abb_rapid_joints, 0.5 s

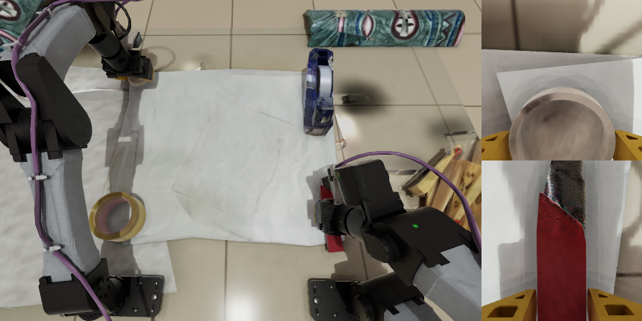R joints 18 54 22 -39 5 15, 175 -210 30, 32 1 -95, 3 -100 0, 28. L joints 7 149 137 -62 2 7, 560 307 33, 27 -1 -96, -2 -100 1, 56. Camera 72 -13 546, 40 1 -92, 2 -100 -1
T_ROB_R: MoveAbsJ [17.8,54.4,22.0,-39.5,5.2,15.0], vmax, fine, tool0;
T_ROB_R: g_MoveTo 27.6;
T_ROB_L: MoveAbsJ [6.7,149.2,136.7,-61.9,2.5,7.5], vmax, fine, tool0;
T_ROB_L: g_MoveTo 56.0;

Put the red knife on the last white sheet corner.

T_ROB_R: MoveAbsJ [17.7,56.6,19.5,-35.1,4.9,14.5], vmax, fine, tool0;
T_ROB_R: g_MoveTo 17.2;
T_ROB_L: MoveAbsJ [6.7,149.0,133.3,-58.8,2.5,7.5], vmax, fine, tool0;
T_ROB_L: g_MoveTo 46.0;
